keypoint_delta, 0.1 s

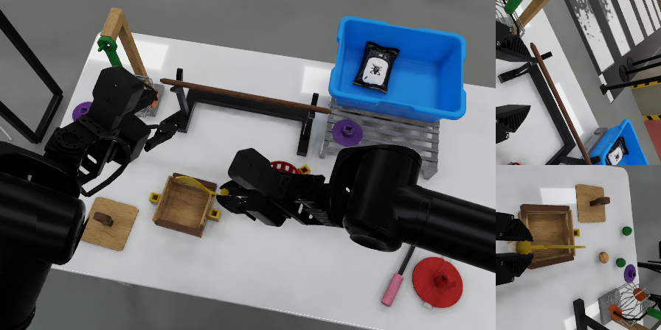R -44 733 250, -64 72 28, 39 -2 92, 16. L -147 608 373, 36 59 72, 79 22 -58, 50. Camera 896, 0 92 39, 100 0 0

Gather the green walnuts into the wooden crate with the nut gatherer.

R489507506509505505495506476 L484509511497495508492498501
